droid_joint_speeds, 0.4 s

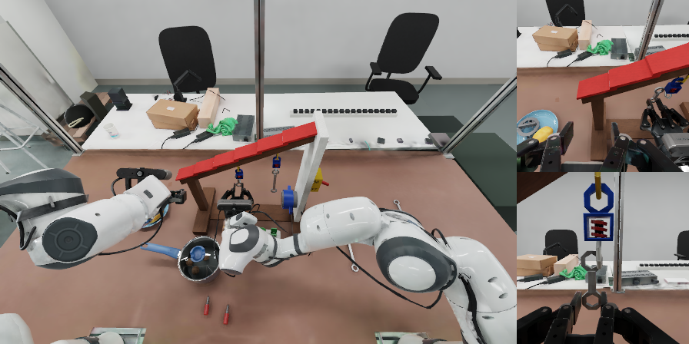R joints 33 56 40 -87 -131 95 128, 566 89 214, 100 0 -8, 0 -100 -2, 27. L joints -41 -35 5 -153 52 146 -72, 426 280 384, 71 -3 -70, -3 -100 0, 52. Camera 69 1 930, 63 0 -78, 0 -100 0

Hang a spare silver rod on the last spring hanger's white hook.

[0.00, 0.00, 0.00, 0.01, 0.01, 0.00, -0.02, 1.00, 0.00, 0.00, 0.00, 0.00, 0.00, 0.00, 0.00, 0.39]
